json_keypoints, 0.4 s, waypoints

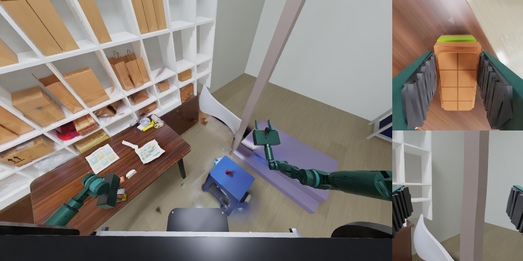R 677 -452 244, 94 0 33, 0 -100 1, 80. L 242 469 52, 0 4 -100, -99 -17 -1, 32. Base. Camera 61 1 891, 64 1 -77, 1 -100 -1
{"right": {"points": [563.7, -451.9, 204.1, 677.0, -401.8, 243.6, 676.9, -501.8, 244.2]}, "left": {"points": [241.7, 464.8, 171.6, 216.0, 464.7, 51.5, 267.1, 473.6, 51.8]}, "base": [0.0, 0.0, 0.000]}

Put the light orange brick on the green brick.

{"right": {"points": [563.8, -451.6, 204.3, 677.1, -401.6, 243.7, 677.0, -501.6, 244.3]}, "left": {"points": [242.4, 465.0, 170.7, 217.9, 465.1, 50.7, 266.6, 473.7, 50.9]}, "base": [0.0, 0.0, 0.001]}
